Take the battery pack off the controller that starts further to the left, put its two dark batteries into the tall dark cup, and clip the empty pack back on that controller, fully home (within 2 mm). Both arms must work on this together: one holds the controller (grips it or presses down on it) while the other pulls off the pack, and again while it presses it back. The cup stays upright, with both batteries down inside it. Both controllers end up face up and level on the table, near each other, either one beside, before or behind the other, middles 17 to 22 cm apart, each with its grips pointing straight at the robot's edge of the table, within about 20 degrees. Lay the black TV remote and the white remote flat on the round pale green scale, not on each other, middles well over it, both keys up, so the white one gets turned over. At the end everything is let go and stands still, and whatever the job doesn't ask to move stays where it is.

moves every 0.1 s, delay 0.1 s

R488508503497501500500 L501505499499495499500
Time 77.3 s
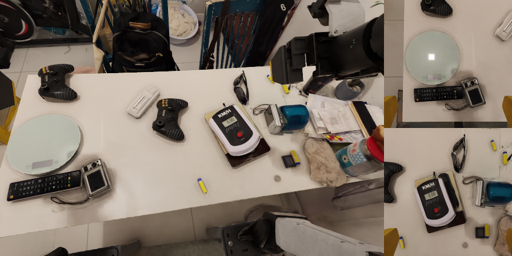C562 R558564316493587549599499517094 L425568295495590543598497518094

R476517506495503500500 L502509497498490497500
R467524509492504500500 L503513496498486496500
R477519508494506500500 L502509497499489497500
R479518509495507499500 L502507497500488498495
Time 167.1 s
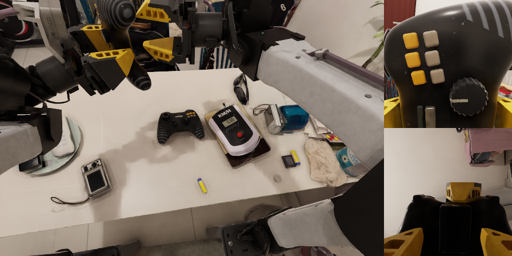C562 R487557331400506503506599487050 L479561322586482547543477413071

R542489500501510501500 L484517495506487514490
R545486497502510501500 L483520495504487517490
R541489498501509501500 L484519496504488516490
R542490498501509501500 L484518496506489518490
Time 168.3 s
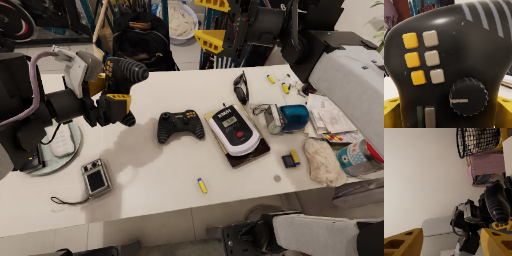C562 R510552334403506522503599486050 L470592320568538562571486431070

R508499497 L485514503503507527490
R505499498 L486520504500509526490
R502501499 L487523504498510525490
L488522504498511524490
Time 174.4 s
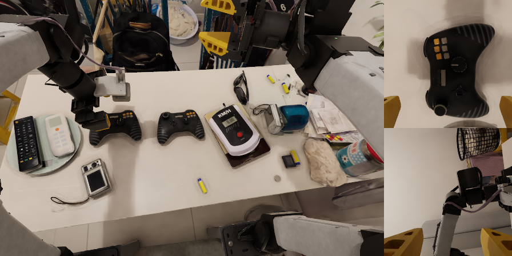C562 R512552333403506524503599487050 L455619321522597506520502402089

hold
hold
hold
hold
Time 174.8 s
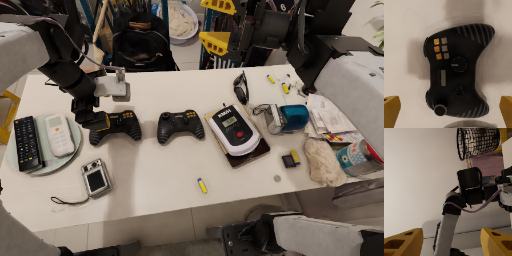C562 R512552333403506524503599487050 L455619321522597506520502402089

hold
hold
hold
hold
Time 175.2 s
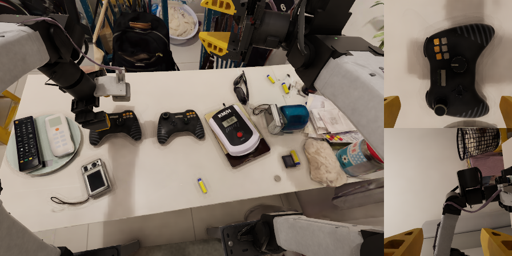C562 R512552333403506524503599487050 L455619321522597506520502402089

done
